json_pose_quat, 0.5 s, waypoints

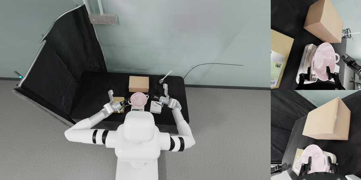R 494 -91 144, 49 75 -45, 26 -62 -74, 43. L 405 122 147, 62 -49 -62, 25 -62 74, 43. Camera -150 8 1377, 49 3 -87, 9 -100 1
{"right": {"position": [0.494, -0.091, 0.144], "rotation": [0.435, -0.852, -0.007, -0.291], "gripper": 0.043}, "left": {"position": [0.405, 0.122, 0.147], "rotation": [0.356, 0.864, 0.251, 0.253], "gripper": 0.043}}

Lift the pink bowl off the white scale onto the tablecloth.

{"right": {"position": [0.496, -0.083, 0.110], "rotation": [0.436, -0.850, -0.004, -0.296]}, "left": {"position": [0.413, 0.114, 0.110], "rotation": [0.356, 0.864, 0.250, 0.254]}}
